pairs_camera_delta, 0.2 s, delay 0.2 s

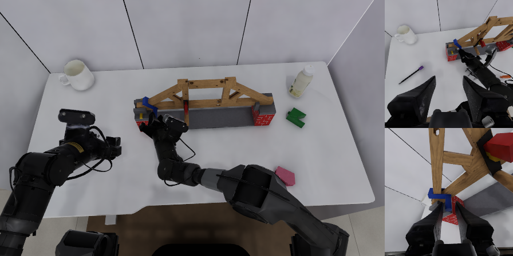R -120 -34 817, -30 -71 64, 71 28 64, 26. L -227 31 637, 16 -19 97, 98 12 -13, 59. Camera 834, -2 -44 -90

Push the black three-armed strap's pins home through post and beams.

R: position x=+8 y=+23 z=-19 rotation rx=-0.3 ry=+0.0 rz=-0.2 grip=-1 | L: position x=-4 y=+6 z=+2 rotation rx=+0.0 ry=-2.2 rz=+1.1 grip=+1
